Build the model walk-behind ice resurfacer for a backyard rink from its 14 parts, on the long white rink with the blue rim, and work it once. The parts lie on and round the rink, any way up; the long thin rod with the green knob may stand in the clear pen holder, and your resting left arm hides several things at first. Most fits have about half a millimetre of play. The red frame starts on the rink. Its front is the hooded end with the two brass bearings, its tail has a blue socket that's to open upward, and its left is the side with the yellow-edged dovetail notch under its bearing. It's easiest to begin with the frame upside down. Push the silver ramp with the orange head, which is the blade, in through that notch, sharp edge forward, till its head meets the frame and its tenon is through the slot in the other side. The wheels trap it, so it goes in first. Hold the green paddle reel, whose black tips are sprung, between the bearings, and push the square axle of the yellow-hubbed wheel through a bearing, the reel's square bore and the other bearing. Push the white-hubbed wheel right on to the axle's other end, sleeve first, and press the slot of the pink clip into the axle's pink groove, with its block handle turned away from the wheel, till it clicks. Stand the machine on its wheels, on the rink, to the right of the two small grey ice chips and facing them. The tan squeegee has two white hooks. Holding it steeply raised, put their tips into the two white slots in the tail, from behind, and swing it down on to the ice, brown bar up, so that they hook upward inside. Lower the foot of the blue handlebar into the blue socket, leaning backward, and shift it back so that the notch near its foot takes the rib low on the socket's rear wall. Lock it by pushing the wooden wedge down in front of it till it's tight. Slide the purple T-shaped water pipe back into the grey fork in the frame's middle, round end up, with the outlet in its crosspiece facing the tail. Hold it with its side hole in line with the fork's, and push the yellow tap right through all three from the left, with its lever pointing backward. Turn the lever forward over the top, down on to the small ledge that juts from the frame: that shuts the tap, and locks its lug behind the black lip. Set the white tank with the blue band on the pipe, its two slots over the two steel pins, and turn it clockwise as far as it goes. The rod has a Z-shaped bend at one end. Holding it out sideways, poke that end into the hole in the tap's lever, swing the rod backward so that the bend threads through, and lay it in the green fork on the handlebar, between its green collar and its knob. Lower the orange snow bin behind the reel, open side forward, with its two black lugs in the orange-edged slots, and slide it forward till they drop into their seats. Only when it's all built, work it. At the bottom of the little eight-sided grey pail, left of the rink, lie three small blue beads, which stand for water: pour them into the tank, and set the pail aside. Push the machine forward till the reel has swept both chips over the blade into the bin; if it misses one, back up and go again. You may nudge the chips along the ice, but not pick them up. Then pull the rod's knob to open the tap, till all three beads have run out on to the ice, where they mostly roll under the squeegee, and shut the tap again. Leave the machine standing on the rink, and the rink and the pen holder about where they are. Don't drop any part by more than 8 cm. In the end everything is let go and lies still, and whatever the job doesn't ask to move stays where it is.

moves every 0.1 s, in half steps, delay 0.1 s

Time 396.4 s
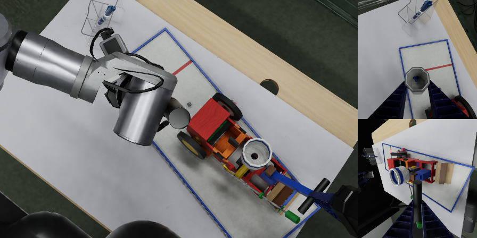C576 R559749274450574545554568450015e582668187 L472755335483587546587491548038e422672318

L540486481494494492490
L539488479492496493490
L551486468487492493490
L567480464487490489490e545488503
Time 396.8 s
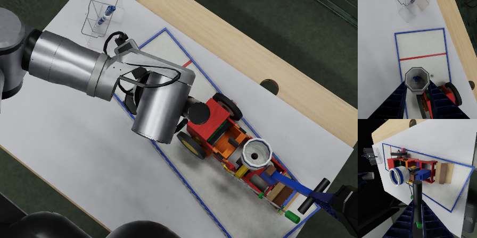C576 R559749274450574545554568450015e582668187 L481752329486591538584491553038e428672318

L540488481494494492490e528480506
L537488480493496495490
L548486467487494493490
L564480463487492489490
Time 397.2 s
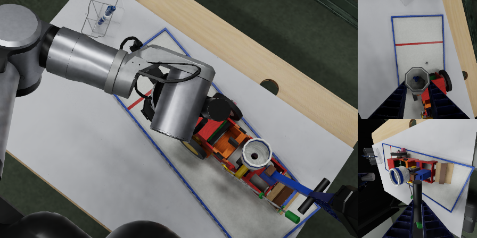C576 R559749274450574545554568450015e582668187 L491750323489595530581491558038e434671318

L539488479492494493490
L539488479492494493490
L551486468487492493490e536484499
L565480461485492490490e544482497
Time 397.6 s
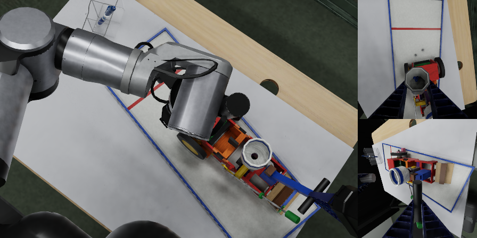C576 R559749274450574545554568450015e582668187 L501748317493597522577491563038e440671317

L538486482494496494490
L538490478493496495490
L553486467487492493490
L565480461485490490490
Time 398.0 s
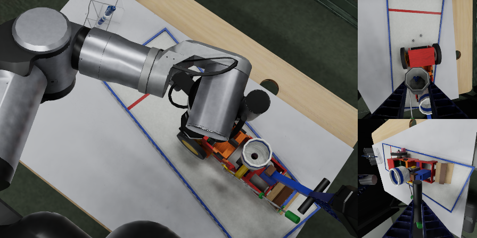C576 R559749274450574545554568450015e582668187 L510745310497599515573492567038e447669316

L539488479492494493490
L538492478492496493490
L553490467488492490490e528494489
L564486459485490490490e535496486
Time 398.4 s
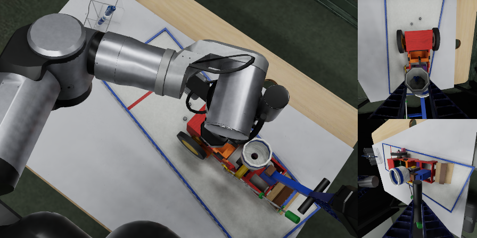C576 R559749274450574545554568450015e582668187 L520743304502600507569494572038e452670314

L537490480493494495490
L538502478492496493490
L553508467486492491490
L556510461486492491490
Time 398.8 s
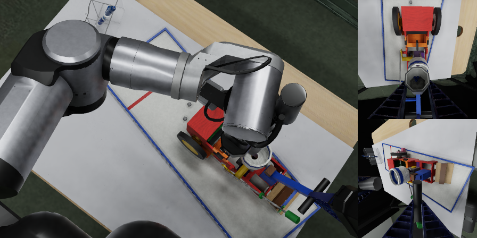C576 R559749274450574545554568450015e582668187 L530743298507600499565496576038e458670311

L536506478493494495490
L526512484494496497490
L525518487494496497490
L522520486494498497490
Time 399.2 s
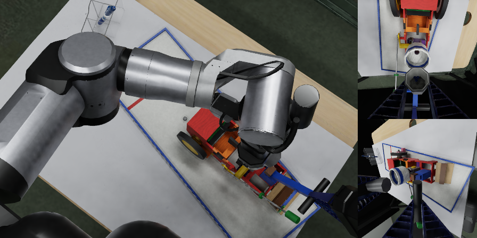C576 R559749274450574545554568450015e582668187 L537745293511599493562498579038e462673308

L518516491495498496490
L516514492
L513510491497498499490
L510508493
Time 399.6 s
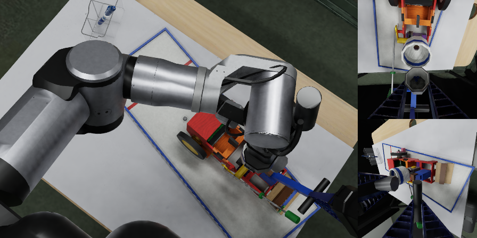C576 R559749274450574545554568450015e582668187 L541749291513599490560500580038e464675305

L509506495499498498490
L508506494498500496490
L508508494
L508508494497500499490
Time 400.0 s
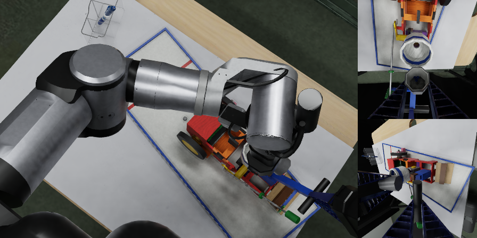C576 R559749274450574545554568450015e582668187 L543750290515598490560500580038e465676304

L505502497
hold
hold
hold
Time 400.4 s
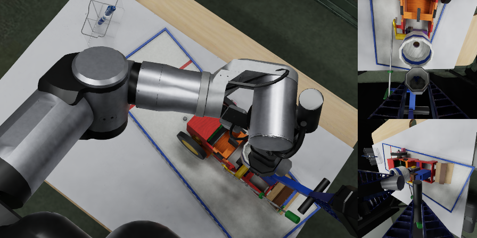C576 R559749274450574545554568450015e582668187 L543751290515598489560500580038e464677304

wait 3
L500498500491500487490
L500498500481500474490
L494502501478498471490
L495498496478498471490
L496498500477500469490
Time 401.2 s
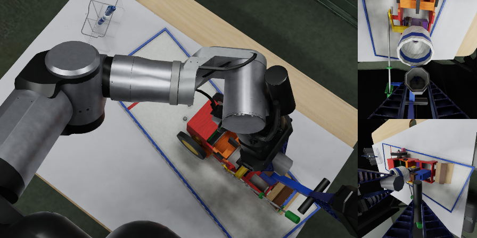C576 R559749274450574545554568450015e582668187 L544751290532592477559500580038e454681307

L496500500477500469490
L493500504478498471490
L492496502476498472490
L492498506476498472490
